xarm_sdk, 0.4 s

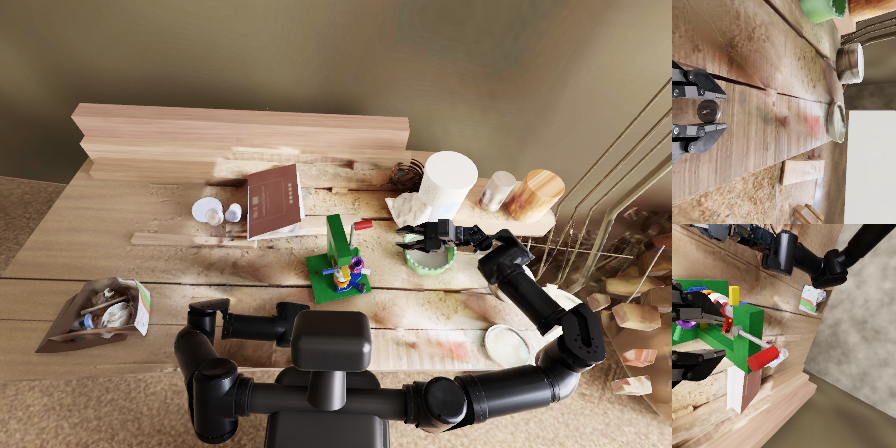R 458 -198 371, 18 90 -41, 93 -2 36, 29. L 259 -123 25, 6 -86 -51, -100 -8 0, 25. Camera -110 -7 1276, 56 0 -83, 4 -100 2
right.set_servo_cartesian([457.8, -197.7, 371.2, 138.5, -57.1, 125.2])
right.set_gripper_position(232)
left.set_servo_cartesian([258.7, -123.3, 25.0, 179.5, -59.2, -85.3])
left.set_gripper_position(203)

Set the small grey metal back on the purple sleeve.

right.set_servo_cartesian([432.6, -200.5, 339.6, 148.8, -70.0, 113.4])
right.set_gripper_position(221)
left.set_servo_cartesian([270.6, -119.7, 74.8, 195.3, -64.9, -97.3])
left.set_gripper_position(93)
